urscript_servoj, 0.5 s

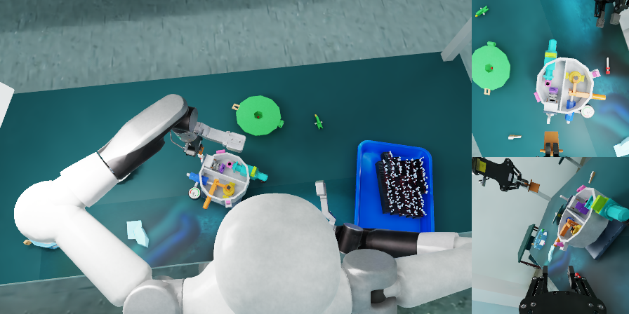R joints 34 78 -97 -126 102 -19 24, 237 -55 155, 44 89 -15, 36 -32 -88, 34. L joints -112 42 104 -98 -19 33 -79, 430 138 272, 9 -10 -99, -93 35 -12, 4. Camera 8 51 1260, 36 -2 -93, -9 -100 -1
servoj([0.5852, 1.3694, -1.6997, -2.2010, 1.7745, -0.3231, 0.4243]) # right
rq_move(132) # right
servoj([-1.9486, 0.7345, 1.8131, -1.7046, -0.3373, 0.5843, -1.3865]) # left
rq_move(240) # left

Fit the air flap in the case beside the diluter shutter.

rq_move(130) # right
servoj([-2.0264, 0.3059, 2.0603, -1.6441, -0.2917, 0.8089, -1.3709]) # left
rq_move(255) # left
